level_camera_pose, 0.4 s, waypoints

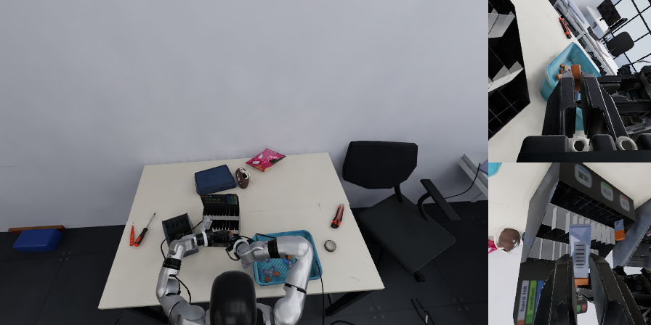R -73 932 389, -35 72 60, -83 6 -56, 15. L -102 914 415, 93 18 32, 34 -73 -60, 5. Camera 1077, -3 75 66, 100 3 0
R482733347465572560417506444015 L475728354593518532534427440005

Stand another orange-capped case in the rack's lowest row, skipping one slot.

R482732346465573559417505445028 L475729354593519532535428441000
